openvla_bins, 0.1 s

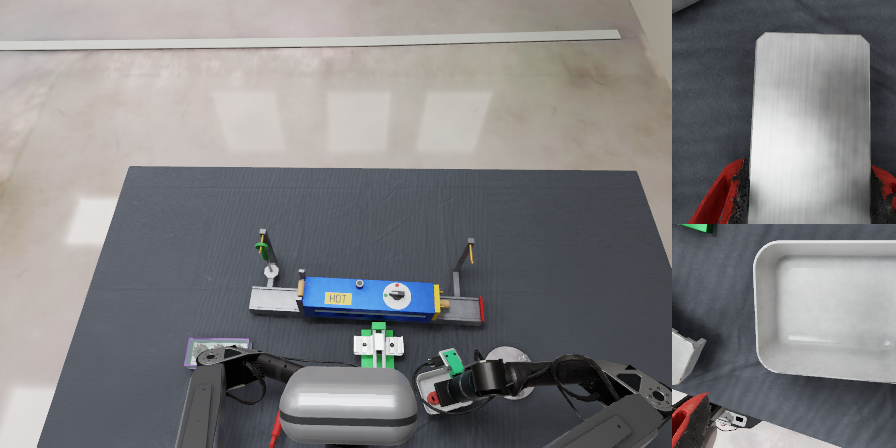R 268 408 1061, -13 44 89, 96 -17 23, 90. L 103 480 1117, 51 52 68, -27 85 -44, 50. Camera 1261, -2 -48 -88

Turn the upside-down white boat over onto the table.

128 128 128 128 128 128 255 127 126 125 128 127 128 27
